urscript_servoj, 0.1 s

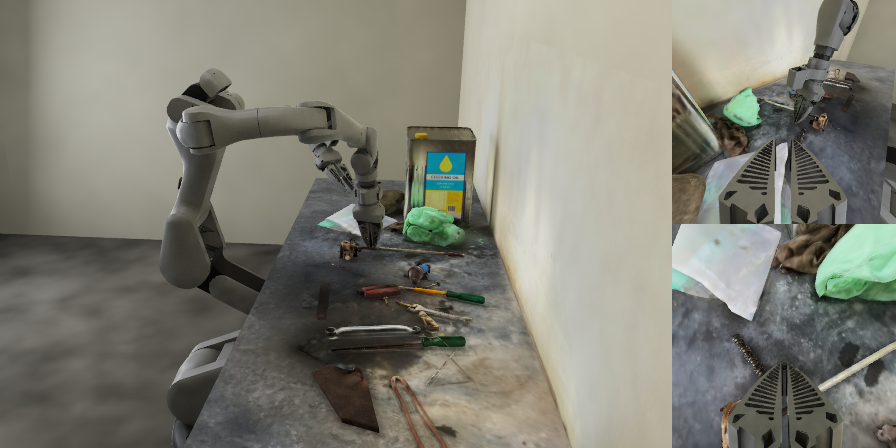R joints 28 4 -115 -72 103 -54 3, 460 175 29, 7 25 -97, 96 -28 0, 6. L joints 131 48 -63 -121 -40 25 -63, 359 368 172, 56 -59 -58, -73 -69 0, 26. Camera 546 -1764 811, -10 93 -34, 99 11 0
servoj([0.4852, 0.0723, -2.0051, -1.2638, 1.7977, -0.9384, 0.0520]) # right
rq_move(242) # right
servoj([2.2871, 0.8326, -1.1031, -2.1090, -0.7044, 0.4303, -1.0986]) # left
rq_move(200) # left

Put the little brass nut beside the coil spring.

servoj([0.4750, 0.0763, -2.0121, -1.2550, 1.7878, -0.9319, 0.0548]) # right
rq_move(255) # right
rq_move(199) # left
